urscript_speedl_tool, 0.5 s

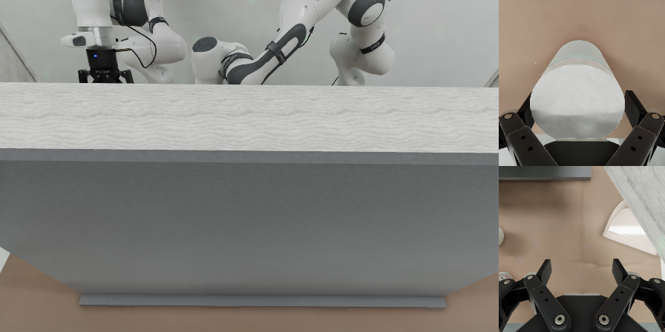R -411 606 684, 0 88 -47, -100 0 0, 87. L -119 794 768, 0 100 0, -100 0 -7, 88. Camera 879, 1 80 60, 100 -1 0

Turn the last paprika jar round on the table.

speedl(in_tool([0.000, 0.000, 0.000, 0.00, 0.00, 0.00]), a=5) # right
rq_move(0) # right
speedl(in_tool([-0.001, -0.001, 0.001, 0.00, 0.00, 0.01]), a=5) # left
rq_move(122) # left
